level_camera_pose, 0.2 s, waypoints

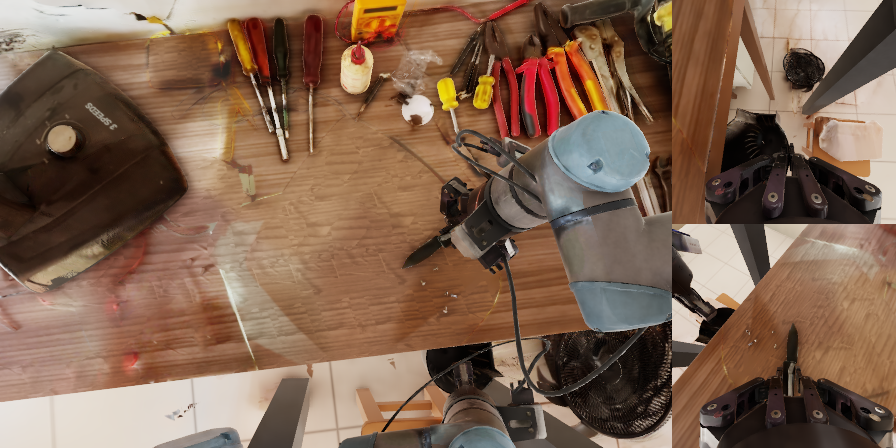R 183 707 65, -19 97 -15, -62 0 78, 23. L 214 793 -189, 21 98 2, 11 0 -99, 5. Camera 741, 0 99 11, 100 0 0
R546677266481597485438500578023 L554698203521598502511500401005

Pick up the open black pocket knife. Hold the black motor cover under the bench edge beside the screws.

R546677266481597485438500578000 L553698203520598502511500401000
